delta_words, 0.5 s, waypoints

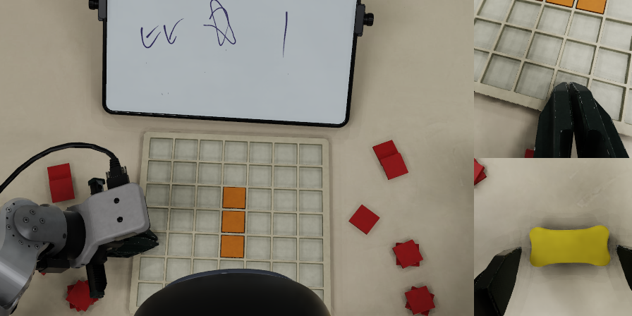R 342 833 281, -46 83 32, 58 1 82, 81. L -83 850 259, 69 70 16, 22 0 -97, 3. Camera 864, 2 92 39, 100 -2 0

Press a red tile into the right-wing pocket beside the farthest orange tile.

R left 51 up 8 away 2 cw 1 tipleft 1 close 13 L left 1 down 3 near 2 tipnear 1 close 1
